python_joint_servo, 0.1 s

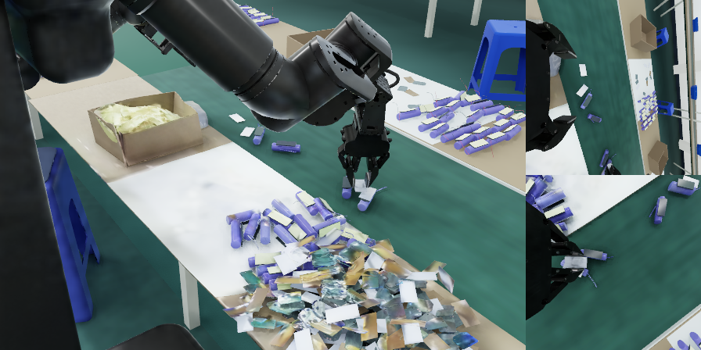R joints -39 -18 55 -75 8 73 51, 495 -147 41, 8 12 -99, 81 -58 -1, 23. L joints 12 12 3 -133 -11 77 -29, 424 262 151, 66 -17 -73, -24 -97 0, 105. Camera -246 -875 655, 49 71 -51, 82 -57 0
right.servo_j([-0.687, -0.322, 0.968, -1.302, 0.140, 1.273, 0.894])
right.gripper.move(0.023)
left.servo_j([0.205, 0.204, 0.052, -2.324, -0.189, 1.349, -0.510])
left.gripper.move(0.105)

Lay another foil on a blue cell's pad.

right.servo_j([-0.691, -0.261, 0.942, -1.268, 0.145, 1.320, 0.861])
right.gripper.move(0.015)
